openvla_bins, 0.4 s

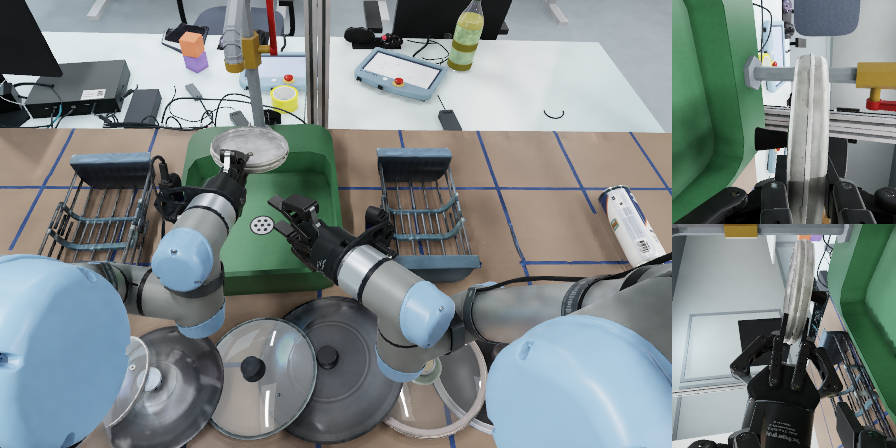R -95 -16 729, -71 -45 54, 7 72 69, 50. L -178 -114 845, 10 -55 83, 5 -83 -56, 23. Camera 869, 3 -62 -79

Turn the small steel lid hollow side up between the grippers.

128 128 128 128 128 128 146 129 130 113 77 110 106 0
